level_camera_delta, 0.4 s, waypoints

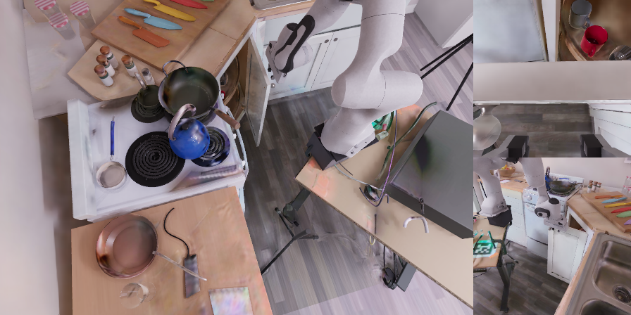R 177 1146 926, -24 97 -7, -26 1 97, 39. Camera 1027, 0 93 37, 100 0 0

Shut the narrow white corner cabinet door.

R463504494499508508501
